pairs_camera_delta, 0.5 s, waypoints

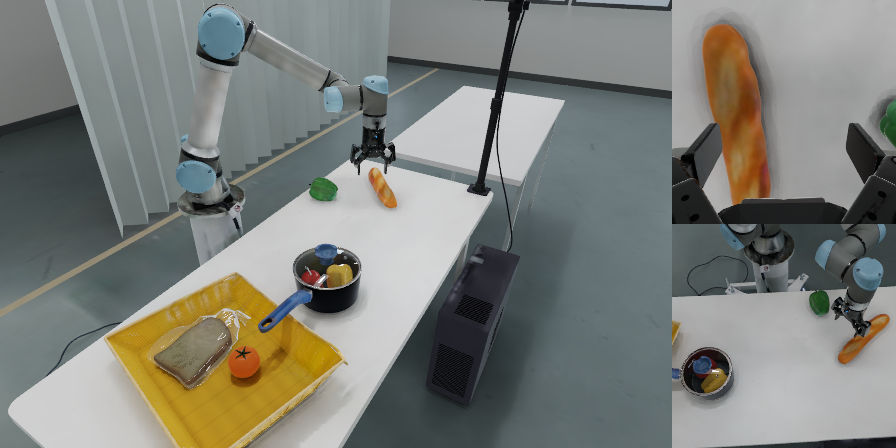R 122 -174 1479, 0 84 55, -99 6 -10, 89. Camera 763, 0 -84 -54

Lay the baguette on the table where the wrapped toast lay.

position x=+45 y=-11 z=+77 rotation rx=+0.0 ry=-2.4 rz=-1.6
